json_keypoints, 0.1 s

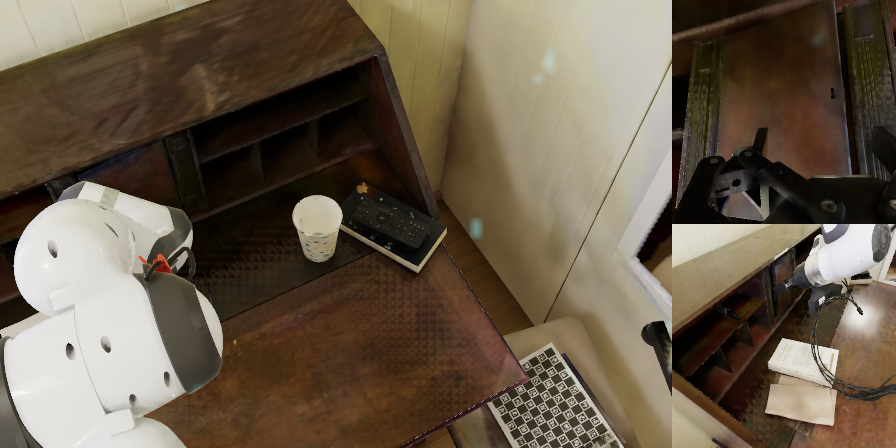R 708 -47 143, 80 -25 -55, 30 95 0, 84. Camera -135 -68 1198, 50 -25 -83, -44 -90 0
{"arm": {"points": [612.6, -16.9, 209.3, 692.5, -96.4, 143.0, 723.9, 2.7, 143.4]}}

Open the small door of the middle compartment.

{"arm": {"points": [619.2, -20.6, 209.0, 698.4, -97.9, 139.5, 727.6, 1.6, 139.5]}}
